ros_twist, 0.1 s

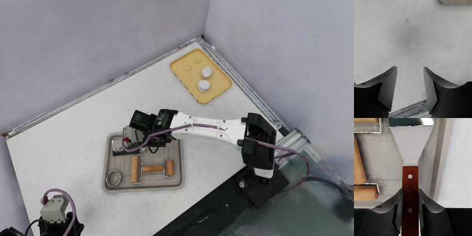R 337 -21 75, 17 29 -94, 87 -50 0, 22. L 232 371 106, 35 -21 -91, -50 -87 0, 46. Camera 158 -2 759, 30 -20 -93, -55 -84 0

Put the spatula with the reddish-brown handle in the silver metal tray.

right_twist: {linear: {x: -0.003, y: -0.008, z: -0.054}, angular: {x: 0.00, y: 0.00, z: 0.00}}
right_gripper: {position: 0.000}
left_twist: {linear: {x: 0.000, y: 0.000, z: 0.000}, angular: {x: 0.00, y: 0.00, z: 0.00}}
left_gripper: {position: 0.046}
